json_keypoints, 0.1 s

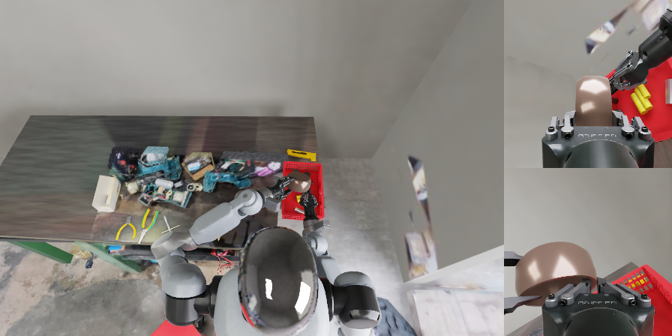R 548 -192 160, 99 7 9, 10 -84 -53, 10. L 514 -127 213, 56 -67 -49, -56 13 -82, 54. Camera -91 34 1313, 53 2 -85, 2 -100 -1
{"right": {"points": [428.9, -199.9, 149.6, 546.7, -179.6, 167.7, 549.7, -204.4, 152.0]}, "left": {"points": [446.9, -46.3, 271.5, 493.4, -121.6, 182.5, 534.7, -131.4, 243.1]}}

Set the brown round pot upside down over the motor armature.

{"right": {"points": [428.9, -199.9, 149.6, 545.7, -171.0, 173.1, 550.7, -213.1, 146.4]}, "left": {"points": [447.0, -46.3, 272.0, 504.7, -124.4, 199.4, 523.5, -128.8, 226.9]}}
